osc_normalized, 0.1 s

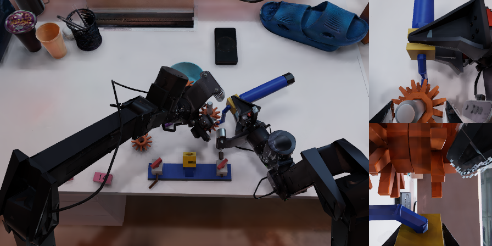R 465 -91 93, 85 53 -1, 1 1 100, 34. L 419 -21 119, 37 -61 -70, -84 -54 2, 45. Camera 17 -3 843, 46 5 -89, 5 -100 -3

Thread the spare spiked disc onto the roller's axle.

[0.000, 0.000, 0.000, 0.000, 0.000, 0.000, 0.47, -0.010, 0.020, 0.091, 0.003, 0.006, 0.000, -0.05]
